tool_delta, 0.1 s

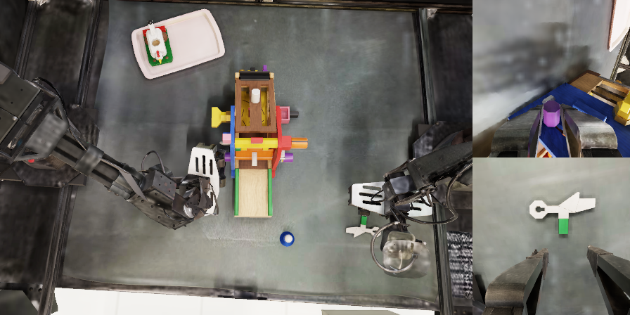R 286 800 85, -4 98 -17, -99 -1 14, 36. L -36 809 207, 25 70 67, 1 -70 72, 19. Camera 863, 0 97 25, 100 0 0

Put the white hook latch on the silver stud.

R501498505501501501501 L500500500500500500481
